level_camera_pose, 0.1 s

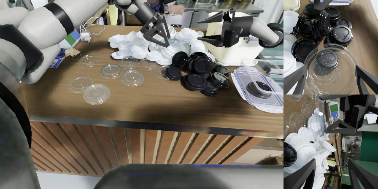R 202 186 485, -87 25 43, -20 -97 17, 48. L 90 219 484, 70 68 -19, -20 -7 -98, 73. Base. Camera 373, 0 72 70, 100 -1 0
R550546371413525543480403517048 L522555371570568481480493402073 B500500500

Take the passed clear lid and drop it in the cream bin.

R548547372411522541481402511048 L525554372571568481481492402071
